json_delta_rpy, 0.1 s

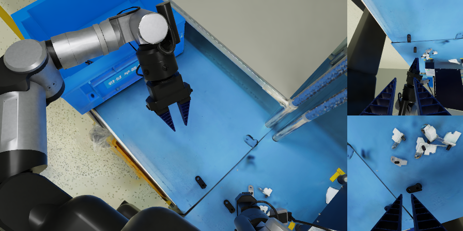R 249 -156 72, 27 11 -96, -76 -58 -28, 19. L 327 117 223, -39 -59 -71, 89 -45 -12, 35. Camera 166 25 1012, 21 15 -97, 56 -83 0

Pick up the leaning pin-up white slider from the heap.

{"right": {"position": {"x": 2.2, "y": -8.9, "z": 0.2}, "rotation": {"roll": -2.7, "pitch": -0.5, "yaw": 2.8}}, "left": {"position": {"x": -3.2, "y": -13.6, "z": -3.8}, "rotation": {"roll": -1.6, "pitch": 2.1, "yaw": 1.1}, "grip": 0.30}}
